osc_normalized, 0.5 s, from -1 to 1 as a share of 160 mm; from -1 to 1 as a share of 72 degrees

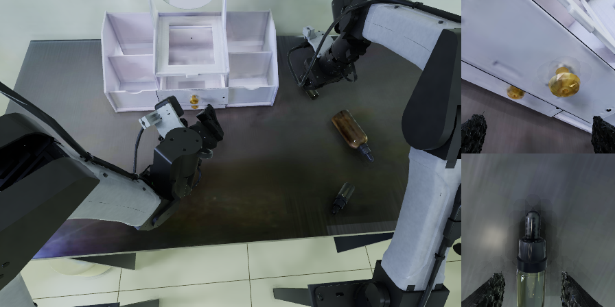R 503 -280 37, 24 8 -97, 34 -94 0, 42. L 391 23 71, 94 -20 -28, 1 -80 60, 77. Camera 54 -1 567, 44 -8 -90, -8 -100 5

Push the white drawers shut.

[0.009, 0.003, -0.078, 0.001, -0.003, 0.001, 0.07, 0.213, 0.003, 0.001, -0.003, -0.003, -0.002, -0.66]
